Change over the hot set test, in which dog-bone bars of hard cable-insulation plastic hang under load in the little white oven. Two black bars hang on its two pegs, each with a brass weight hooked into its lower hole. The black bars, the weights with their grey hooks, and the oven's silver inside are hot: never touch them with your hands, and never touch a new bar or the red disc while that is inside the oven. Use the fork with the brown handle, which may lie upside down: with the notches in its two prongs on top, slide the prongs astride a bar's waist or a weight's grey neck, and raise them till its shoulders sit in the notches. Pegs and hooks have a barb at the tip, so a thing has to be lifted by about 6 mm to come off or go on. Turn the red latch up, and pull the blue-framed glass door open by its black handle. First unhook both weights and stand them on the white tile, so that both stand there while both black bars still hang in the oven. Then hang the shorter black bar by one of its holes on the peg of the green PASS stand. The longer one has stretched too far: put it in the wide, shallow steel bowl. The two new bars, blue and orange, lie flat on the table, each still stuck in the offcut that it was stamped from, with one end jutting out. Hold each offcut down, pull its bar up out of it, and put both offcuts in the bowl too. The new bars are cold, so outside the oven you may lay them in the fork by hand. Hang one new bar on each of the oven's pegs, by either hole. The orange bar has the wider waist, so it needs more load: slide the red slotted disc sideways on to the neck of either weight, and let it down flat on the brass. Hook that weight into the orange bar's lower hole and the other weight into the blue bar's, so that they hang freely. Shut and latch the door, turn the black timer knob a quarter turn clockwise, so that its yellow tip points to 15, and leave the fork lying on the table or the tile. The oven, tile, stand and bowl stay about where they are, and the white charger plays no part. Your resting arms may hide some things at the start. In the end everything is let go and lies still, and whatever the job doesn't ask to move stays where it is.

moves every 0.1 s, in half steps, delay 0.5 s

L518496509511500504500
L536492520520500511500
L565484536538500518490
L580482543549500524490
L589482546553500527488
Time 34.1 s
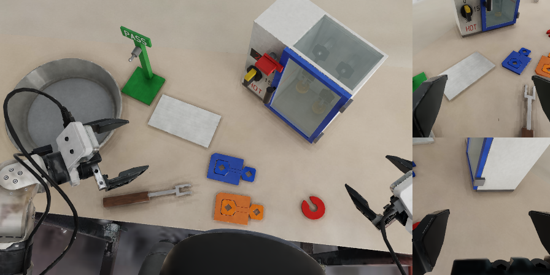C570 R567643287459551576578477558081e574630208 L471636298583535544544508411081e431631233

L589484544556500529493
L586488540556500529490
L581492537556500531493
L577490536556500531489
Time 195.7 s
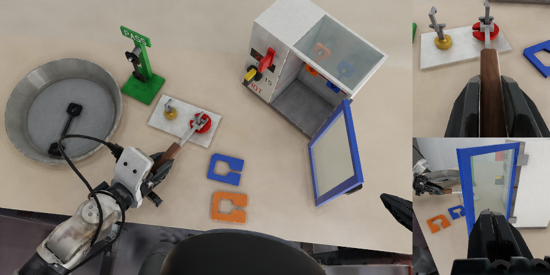C570 R565628273426509566567502574000e583601211 L481659300556543571578501437018e430630229

L592494507502522500490
L612506501496522503490
L619506498494518503490
L611506495494516503490
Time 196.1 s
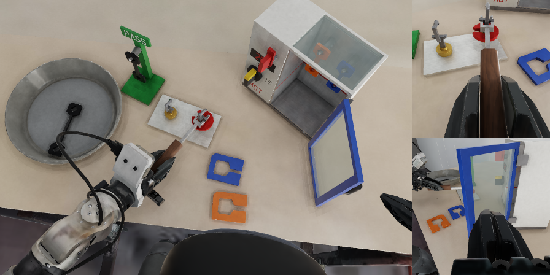C570 R565628273426509566567502574000e583601211 L482654299556543571578500438018e430629232

L590504503493510505490
L575496512495506505490
L558482531497504505490
L546472543
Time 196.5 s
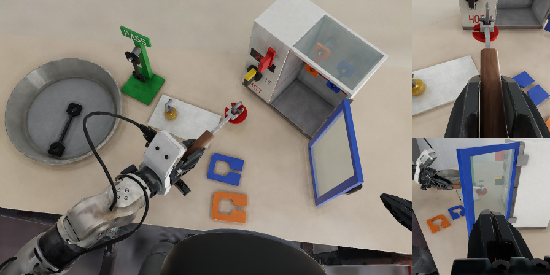C570 R565628273426509566567502574000e583601211 L499650303565540565570502428018e435634244

L536476547498496502490
L533484541498490500490
L528492534500486500490
L529494526502488502490
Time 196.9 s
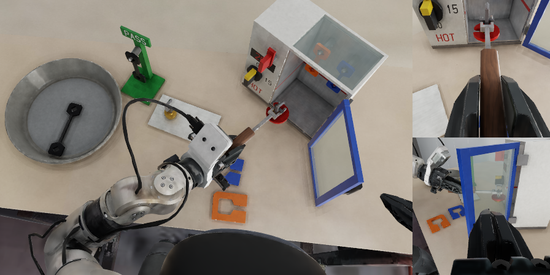C570 R565628273426509566567502574000e583601211 L516648304569541559565501424018e448639258

L517496515502492502490
L506492511
L501490508
L503488506
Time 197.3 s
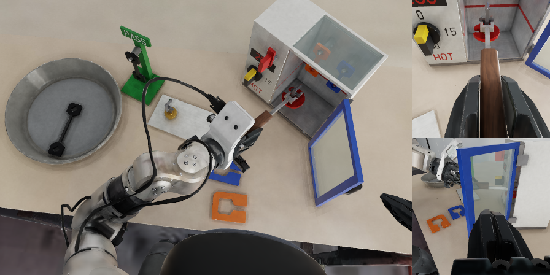C570 R565628273426509566567502574000e583601211 L522645310568543560566501425018e456638266

L503488506
L503488506
L503490506
L503492504
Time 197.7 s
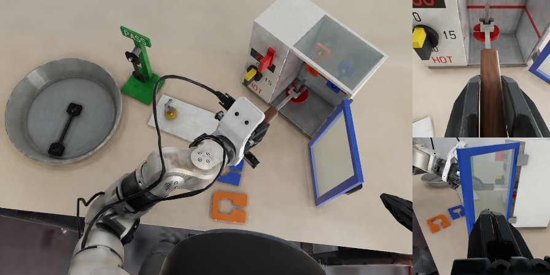C570 R565628273426509566567502574000e583601211 L525645313564545562569501428018e461638267

L502496502
hold
hold
hold
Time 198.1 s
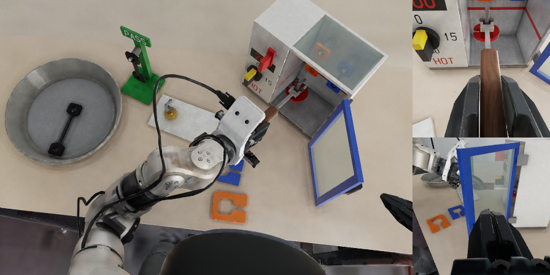C570 R565628273426509566567502574000e583601211 L525645313564544563570501428018e461638268

hold
L505498503
L509496507
L509498507500498500490
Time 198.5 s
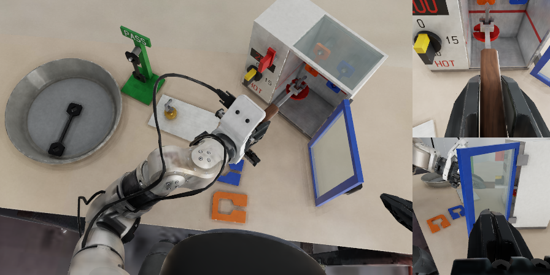C570 R565628273426509566567502574000e583601211 L525644313564543563570502428018e461638268

L507500507
L510500509500496500490
L508498509
L505500503
hold
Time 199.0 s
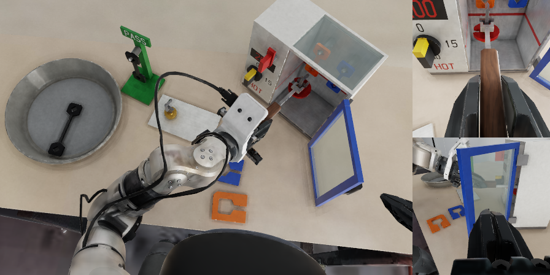C570 R565628273426509566567502574000e583601211 L527643314564543564570502428018e462638268

hold
hold
hold
L503500504
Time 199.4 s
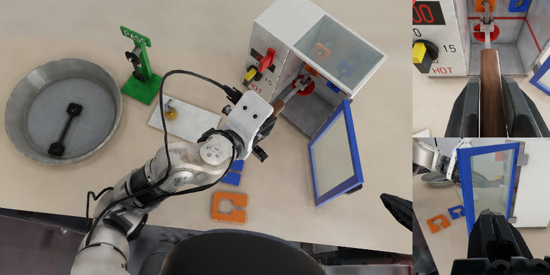C570 R565628273426509566567502574000e583601211 L528643315564543564571501429018e464638269

L505500505500498500490
L508502509
L512500508
L512500510500496500490
L512500508
L512500508
L510500509
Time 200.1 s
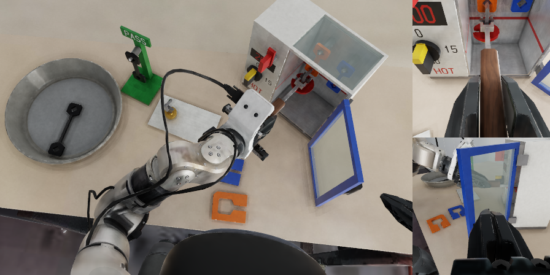C570 R565628273426509566567502574000e583601211 L529643316563543565572502430018e465637269

L507500505
L504500501
hold
hold
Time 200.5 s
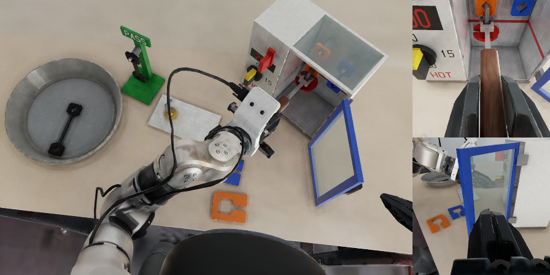C570 R565628273426509566567502574000e583601211 L531643317562543566572501431018e467637270

hold
hold
L502504500
L500512502
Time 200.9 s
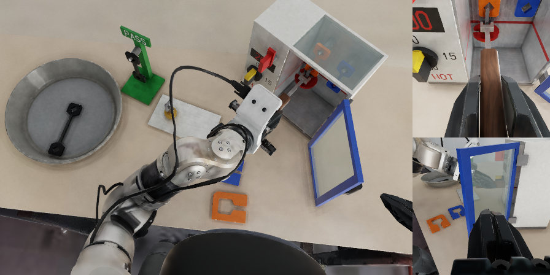C570 R565628273426509566567502574000e583601211 L531644318561543567573502432018e468637270

L500514502
L498518500
L496520501500502500490
L494520501
L494516499
L498512498
L496508499
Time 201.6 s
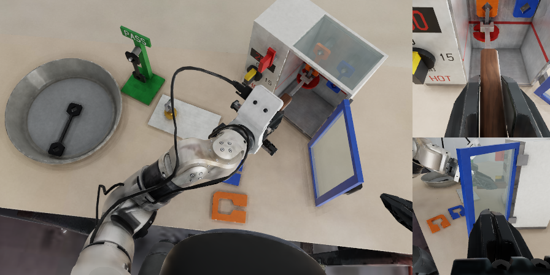C570 R565628273426509566567502574000e583601211 L532644318561542567573502432018e468637270

L496510499
L496508499
L496508499
L498506498
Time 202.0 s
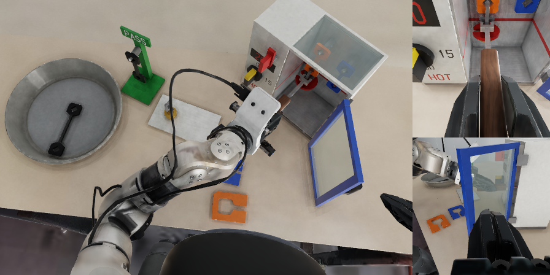C570 R565628273426509566567502574000e583601211 L532646319562541566572502431018e466637270

L498504498
L498504498
hold
hold
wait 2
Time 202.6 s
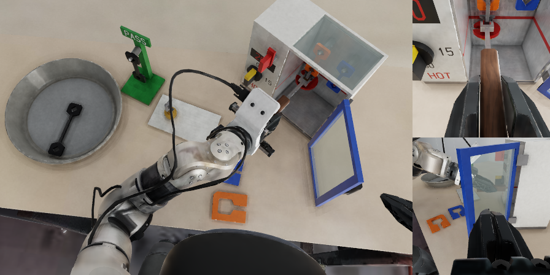C570 R565628273426509566567502574000e583601211 L531647319562542566572502431018e466637269

L495500495
L490500490
L487500484
L487496484
L483496481
L478496475
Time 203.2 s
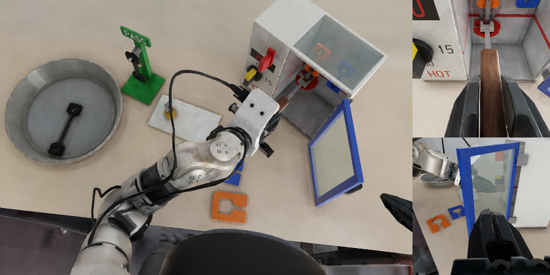C570 R565628273426509566567502574000e583601211 L531647318562542566572502431018e466638269

L465502461
L457506449
L442516445
L436518446
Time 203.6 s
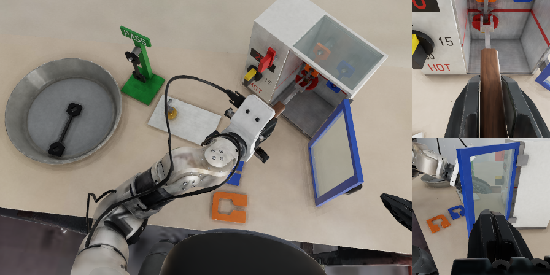C570 R565628273426509566567502574000e583601211 L529648316562542566572502430018e464639267

L419516463502498498490
L407508477503496495490
L384504497505492495490
L369502508507490495490
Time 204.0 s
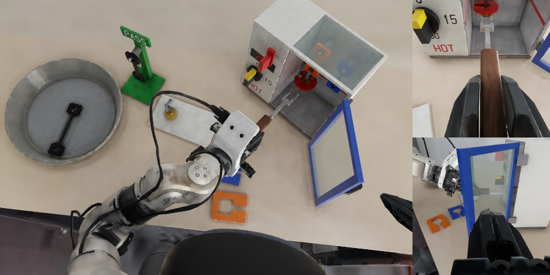C570 R565628273426509566567502574000e583601211 L522650309562543566572502431018e457641261

L361494516509488494490
L355492519509486494490
L360490514510486496490
L367490506511486496490e486460427
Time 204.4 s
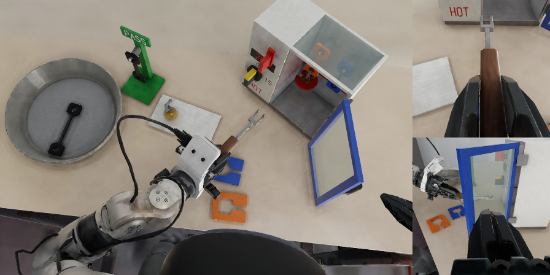C570 R565628273426509566567502574000e583601211 L505656301559546566574502432018e441638249

L396490497510490498490e498476440
L415494492510490500490
L444498493507494503490
L459504497505494503490
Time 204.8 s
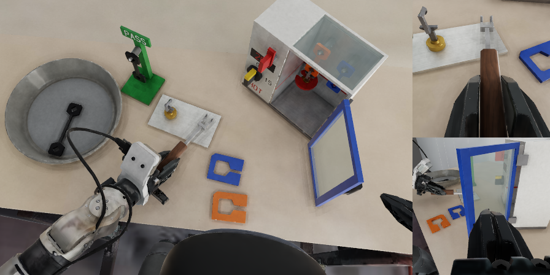C570 R565628273426509566567502574000e583601211 L481659300556546569578499438018e428627233

L481508507
L494514515
L500514510
L496514501
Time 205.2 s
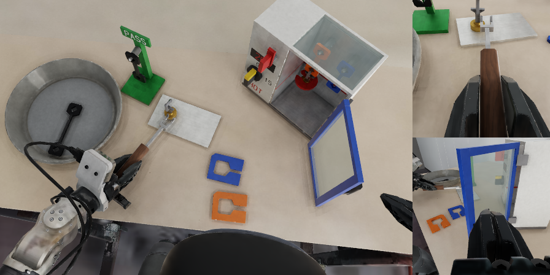C570 R565628273426509566567502574000e583601211 L464659298552543574582499442018e427622223

L491512495
L491508497
L491506497
L491506497
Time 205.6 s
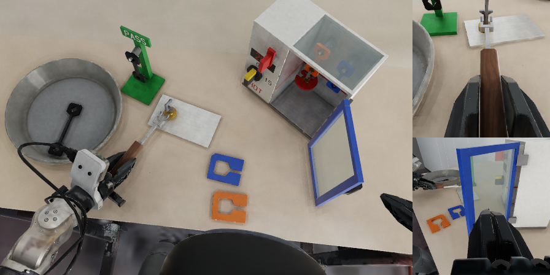C570 R565628273426509566567502574000e583601211 L463659300552540575582501443018e428623223

L491504497
L494502499
L496500501
hold
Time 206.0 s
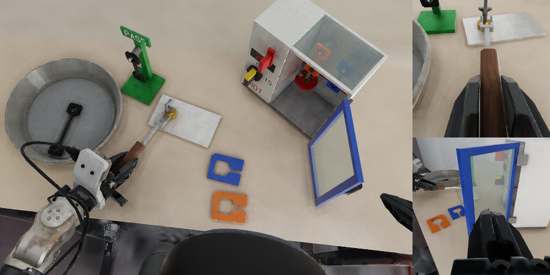C570 R565628273426509566567502574000e583601211 L463660300552541575582501443018e428624223

hold
hold
hold
L505500505
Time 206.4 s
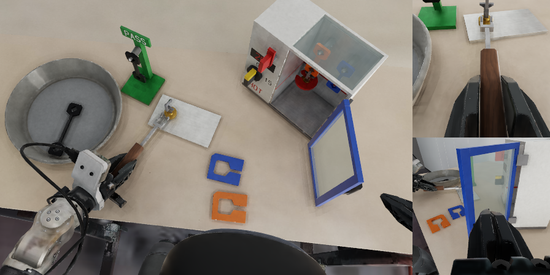C570 R565628273426509566567502574000e583601211 L462661300551542575582500443018e428624223

L512498512
L515500514
L518502509
L515502508
L515500508
L514500508
L514500508
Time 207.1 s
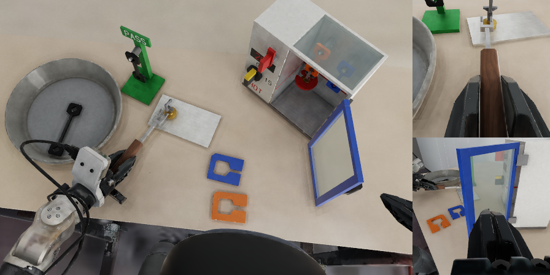C570 R565628273426509566567502574000e583601211 L462661302550542576583502444018e428624224

L514500508
L514502508
L511502504
L508502501
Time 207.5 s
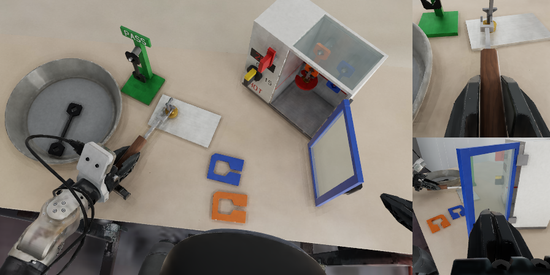C570 R565628273426509566567502574000e583601211 L464661303550542576583502444018e428625226

L504502499
L506500499
L506500501
L506500501
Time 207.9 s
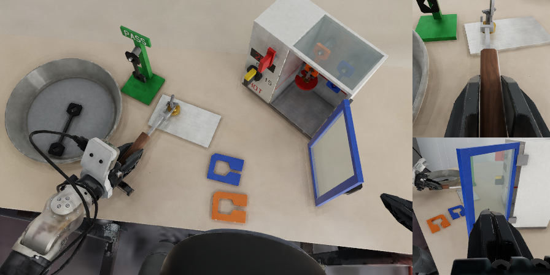C570 R565628273426509566567502574000e583601211 L465660305550542575583502444018e428626228

L504500499
hold
hold
hold
L492500489
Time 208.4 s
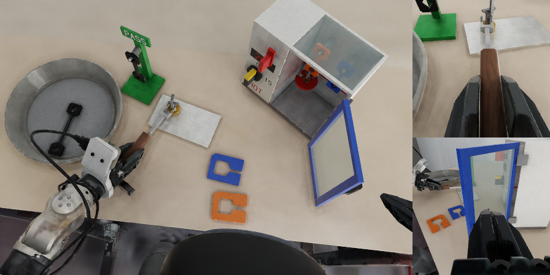C570 R565628273426509566567502574000e583601211 L466661305551542575583502444018e428626228

L484500478
L488484480502492500490
L498468490504486501490
L527464502504476499490
L544470509502470500490
L549496492500466500490
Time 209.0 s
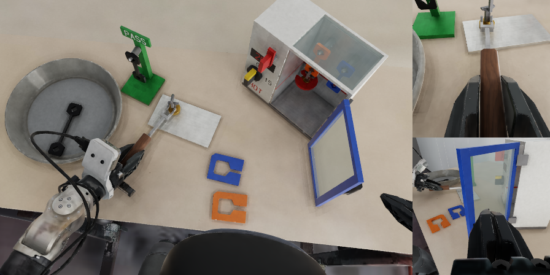C570 R565628273426509566567502574000e583601211 L465662304550543575583501444018e428626228

L543524468496468501490
L530534460496472501490
L522530464497480505490
L511526472495490505490
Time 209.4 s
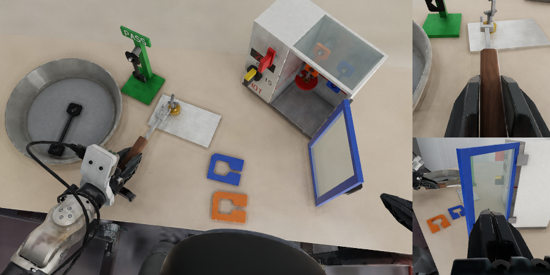C570 R565628273426509566567502574000e583601211 L466657302542542580588502453018e428625224

L509520480495498505490
L506520485492502503490
L504520487492502503490
L504518487492504503490
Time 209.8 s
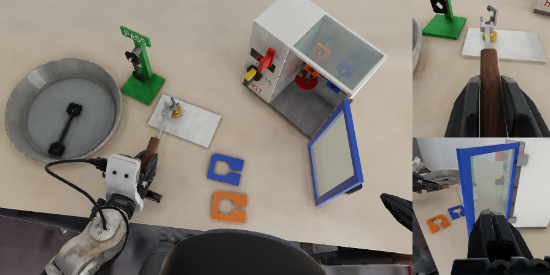C570 R565628273426509566567502574000e583601211 L472657300526539588596500472018e433632223

L504518487492504503490
L502516489492502503490
L502514489494502503490
L503514491494502501490
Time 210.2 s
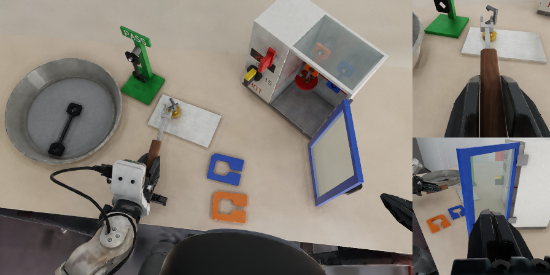C570 R565628273426509566567502574000e583601211 L473657299522538590597501475018e435634222

L501512494
L501510494
L501510494
L501508494
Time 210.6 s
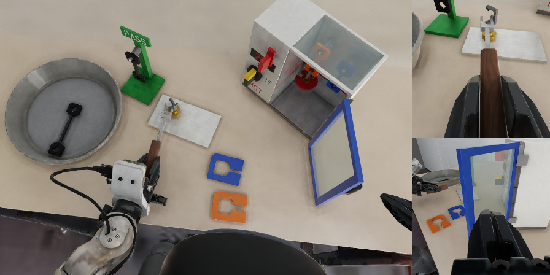C570 R565628273426509566567502574000e583601211 L473658299522538590597502475018e435634222

L500506498
L502504498
L500504498
hold
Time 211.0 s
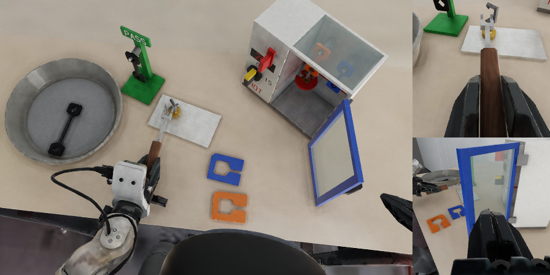C570 R565628273426509566567502574000e583601211 L473658299522539589597502475018e435634222

hold
hold
hold
hold
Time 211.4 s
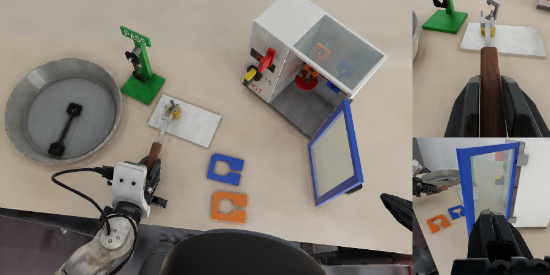C570 R565628273426509566567502574000e583601211 L473659298523540589597502474018e435634222

hold
hold
hold
hold
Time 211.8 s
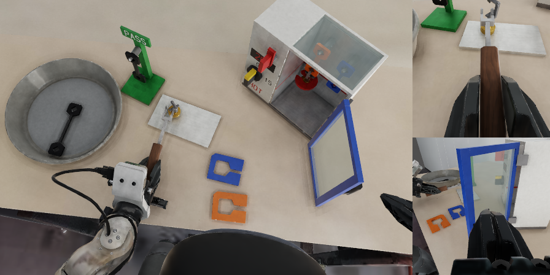C570 R565628273426509566567502574000e583601211 L473659298523540589597502474018e435634221

L500496502
L500496502
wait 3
L500496502
L500494502
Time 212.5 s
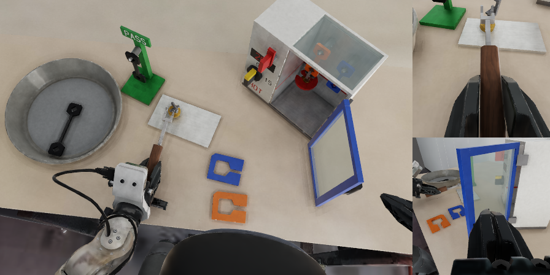C570 R565628273426509566567502574000e583601211 L473660298523541588596502474018e435634221

L500492502
L500490502
L498488502
L498486502
L496488499
L493488493e487484496
L493488495e487482498
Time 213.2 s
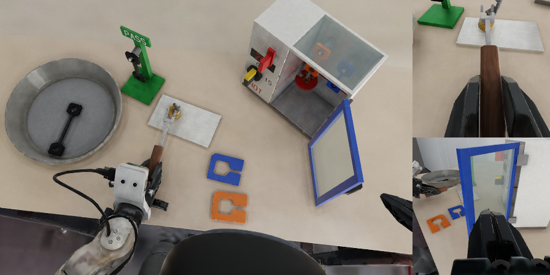C570 R565628273426509566567502574000e583601211 L474660297524542588596501473018e435634221

L495488495
L497486492506498497490
L497486492506498499490
L498484500506498499490
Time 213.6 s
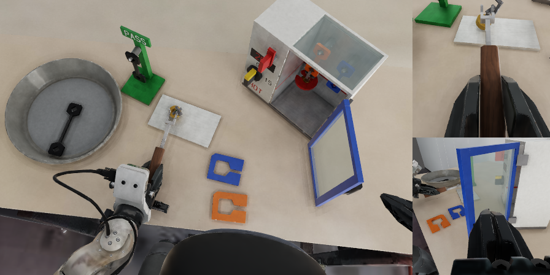C570 R565628273426509566567502574000e583601211 L474660296525543587596501472018e435633221

L501482508508498499490
L502480510510498498490
L502482510510498496490
L500482510510500496490
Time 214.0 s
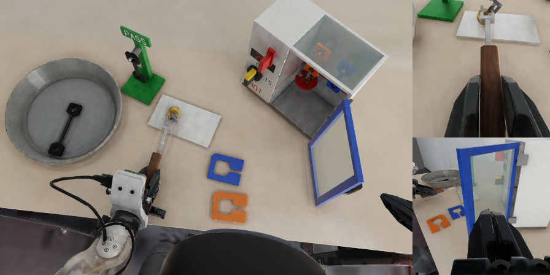C570 R565628273426509566567502574000e583601211 L473660293524545586596501473018e433630220

L502484510508500497490
L497490507
L497496505
L498496502
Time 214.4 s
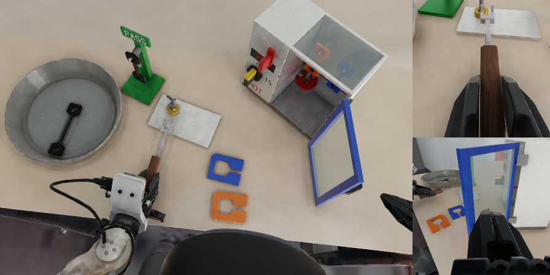C570 R565628273426509566567502574000e583601211 L473660292523545586596502473018e433630219

hold
hold
hold
L480504514492514503490
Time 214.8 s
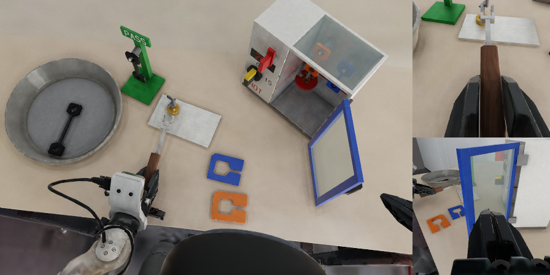C570 R565628273426509566567502574000e583601211 L473659293523542588596502473018e433629219

L458506529487526506490
L440510541481534507490
L435508546483532505490
L435506546483532505490
L435502548485530505490
L457502546490520504490
